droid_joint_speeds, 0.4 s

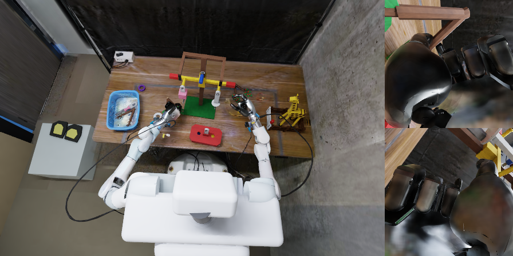R joints -60 -25 -2 -79 22 37 20, 547 -179 206, 22 97 10, -97 22 1, 42, tips -30 -135 240, -28 -187 242, -7 -144 142, 13 -145 137, 32 -150 128. L joints 72 44 11 -113 116 -4 18, 545 181 119, 86 11 -50, 41 -73 55, 11, tips -29 158 228, -31 178 229, -12 152 144, 5 158 133, 24 163 123. Camera -47 28 1254, 36 2 -93, 6 -100 0

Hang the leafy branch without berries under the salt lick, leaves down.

[0.00, 0.00, 0.00, 0.00, 0.00, 0.00, 0.00, 0.53, 0.000, 0.000, 0.000, 0.000, 0.000, 0.000, 0.000, 0.000, 0.000, 0.000, 0.000, 0.000, 0.000, 0.000, 0.000, 0.07, -0.02, 0.15, 0.11, 0.59, 0.58, 0.38, 1.00, 0.000, 0.000, 0.000, 0.000, 0.000, 0.000, 0.000, 0.000, 0.000, 0.000, 0.000, 0.000, 0.000, 0.000, 0.000]
